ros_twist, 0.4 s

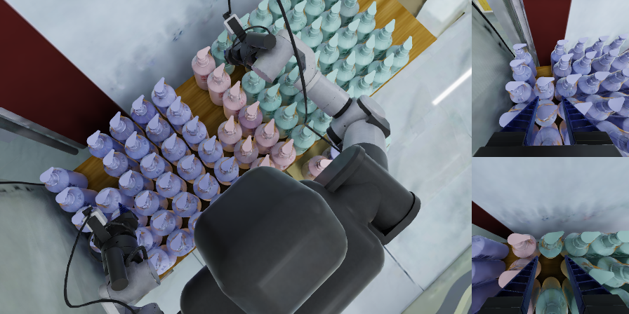R 513 -376 234, 69 -4 -72, -5 -100 1, 55. L 372 230 259, 76 -12 -64, -16 -99 0, 50. Camera 119 -17 1230, 12 -12 -99, -69 -72 0

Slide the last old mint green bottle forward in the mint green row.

right_twist: {linear: {x: 0.017, y: 0.000, z: -0.017}, angular: {x: 0.02, y: -0.02, z: 0.00}}
right_gripper: {position: 0.056}
left_twist: {linear: {x: 0.000, y: 0.000, z: 0.000}, angular: {x: 0.00, y: 0.00, z: 0.00}}
left_gripper: {position: 0.050}
